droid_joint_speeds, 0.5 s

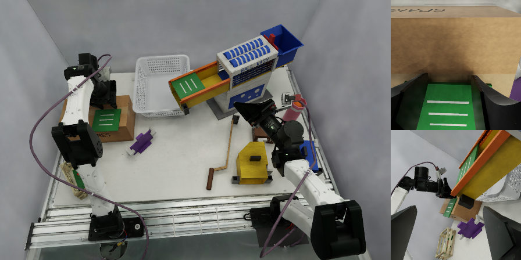R joints 5 59 26 44 -26 65, 324 -175 283, 85 50 17, 38 -35 -85, 83. L joints 5 126 126 -69 3 7, 474 347 145, 36 -1 -93, -3 -100 0, 54. Camera -141 10 932, 51 -3 -86, -7 -100 -1

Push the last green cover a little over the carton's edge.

[0.00, 0.00, 0.00, 0.00, 0.00, 0.00, 0.00, 0.00, -0.03, -0.04, -0.04, -0.01, -0.01, 0.35]
